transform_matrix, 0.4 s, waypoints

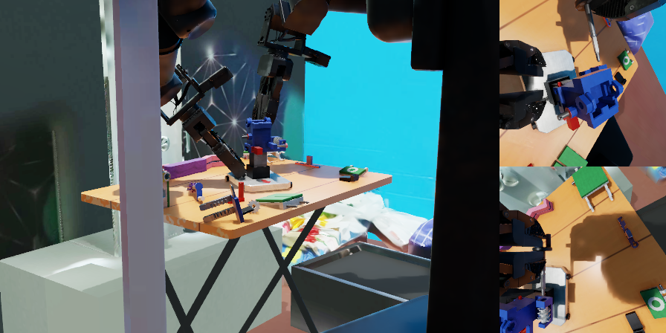R 467 -67 115, 8 22 -97, -96 28 -1, 7. L 402 43 31, -35 -55 -76, -84 55 -1, 22. Camera -696 858 311, 78 -60 -20, -61 -79 0
right matrix: -0.274 -0.959 0.078 0.467 -0.933 0.284 0.220 -0.067 -0.233 -0.012 -0.973 0.115; gripper: 0.007
left matrix: -0.421 -0.836 -0.352 0.402 -0.627 0.549 -0.553 0.043 0.656 -0.013 -0.755 0.031; gripper: 0.022

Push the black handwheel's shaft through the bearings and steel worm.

right matrix: -0.274 -0.959 0.073 0.457 -0.935 0.284 0.214 -0.065 -0.226 -0.009 -0.974 0.114; gripper: 0.000
left matrix: -0.416 -0.840 -0.348 0.400 -0.639 0.542 -0.545 0.046 0.647 -0.004 -0.762 0.025; gripper: 0.020
